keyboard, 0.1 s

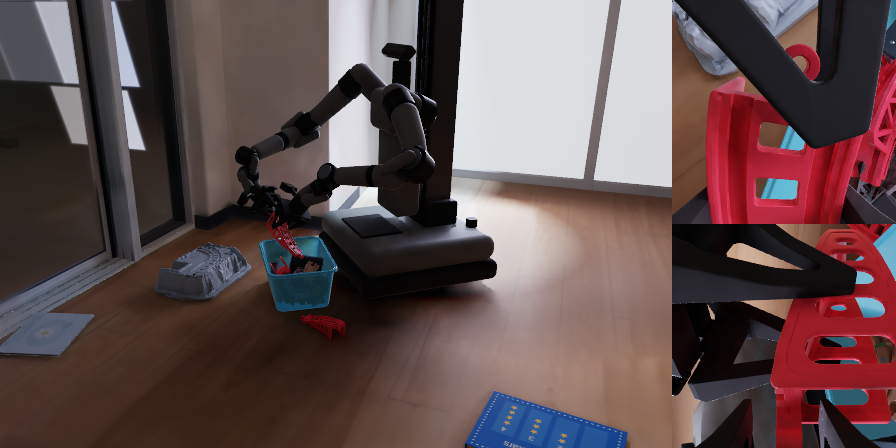R -182 625 1805, 68 39 -62, -47 88 5, 28. L -176 650 1757, -59 76 26, 74 39 54, 44. Base. Camera 908, 0 34 94, 100 0 0

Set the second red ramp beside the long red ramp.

R> a10 r4 w8 L> w1 i1 x44
